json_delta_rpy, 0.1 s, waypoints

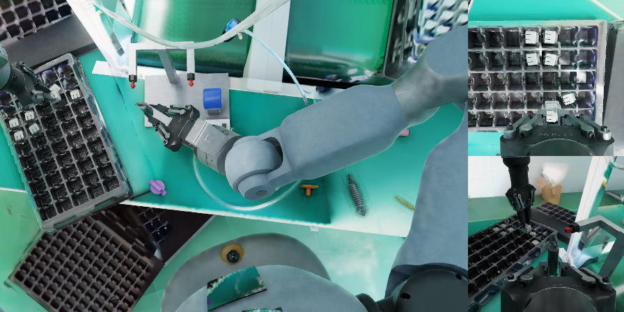R 465 54 170, 68 49 -54, 63 -77 9, 16. L 601 259 82, 1 -20 -98, 100 8 0, 17. Camera 154 -17 1129, 17 -6 -98, -33 -94 0

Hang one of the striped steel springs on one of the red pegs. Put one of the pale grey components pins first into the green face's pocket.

{"right": {"position": {"x": 10.5, "y": 10.8, "z": -1.1}, "rotation": {"roll": 2.8, "pitch": -0.2, "yaw": -3.4}, "grip": 0.01}, "left": {"position": {"x": 0.1, "y": -0.8, "z": 0.9}, "rotation": {"roll": -0.2, "pitch": -0.3, "yaw": 0.2}, "grip": 0.08}}
